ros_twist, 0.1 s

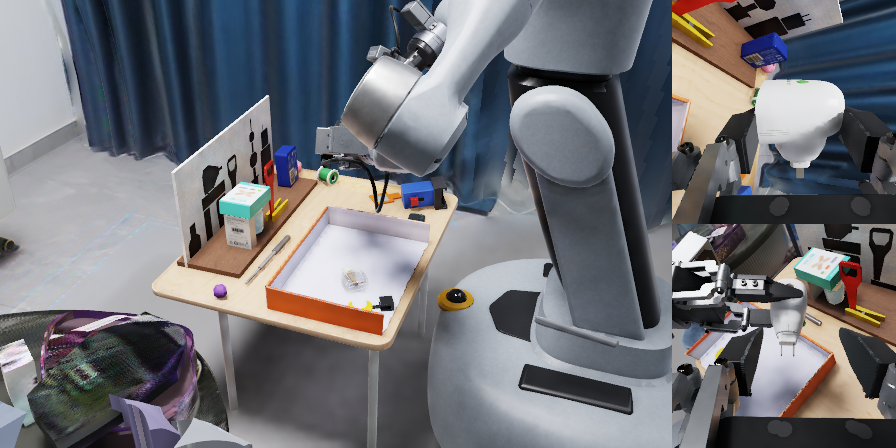R 370 -103 230, 46 71 -53, 65 -68 -34, 60. L 398 -47 198, 63 -68 -38, 9 -42 90, 55. Camera -54 1102 756, 32 -80 -51, -93 -36 -1

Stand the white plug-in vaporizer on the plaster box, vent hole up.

right_twist: {linear: {x: 0.000, y: 0.000, z: 0.000}, angular: {x: 0.00, y: 0.00, z: 0.00}}
right_gripper: {position: 0.061}
left_twist: {linear: {x: 0.006, y: -0.020, z: 0.005}, angular: {x: -0.06, y: -0.01, z: 0.08}}
left_gripper: {position: 0.014}
